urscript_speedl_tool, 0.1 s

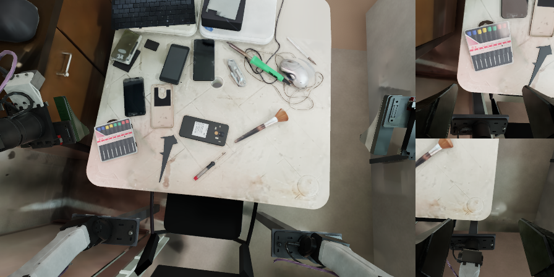R 350 445 93, 3 88 48, 100 -1 -4, 87. L -351 553 130, 11 88 47, 99 -15 6, 87. Camera 766, -1 98 20, 100 1 0

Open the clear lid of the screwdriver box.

speedl(in_tool([0.000, 0.000, 0.000, 0.00, 0.00, 0.00]), a=5) # right
rq_move(0) # right
speedl(in_tool([-0.059, -0.026, 0.067, -0.07, 0.02, -0.24]), a=5) # left
rq_move(0) # left
